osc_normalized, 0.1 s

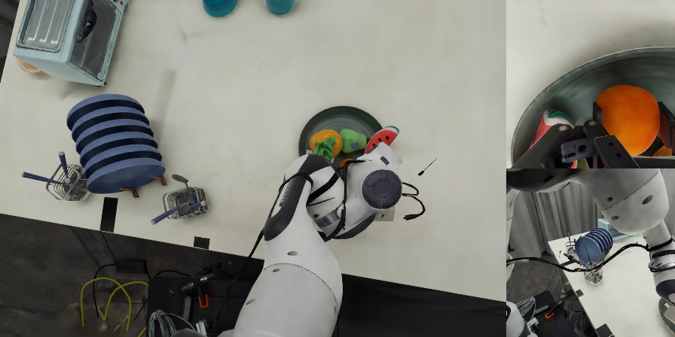R 520 -345 37, 21 0 -98, 5 100 1, 47. Camera 421 -205 926, 13 15 -98, -2 -99 -15

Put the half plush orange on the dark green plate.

[0.000, 0.000, 0.000, 0.000, 0.000, 0.000, -0.54]
